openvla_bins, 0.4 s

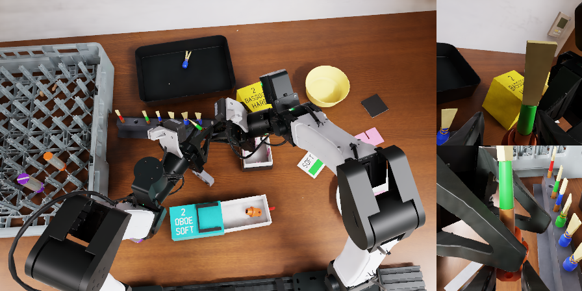R -10 -25 848, -89 20 41, -3 -92 39, 19. L -37 -37 832, 55 -75 36, 77 30 -56, 39. Camera 915, -1 -36 -93

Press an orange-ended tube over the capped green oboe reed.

128 128 128 127 129 128 41 113 134 113 137 129 122 106
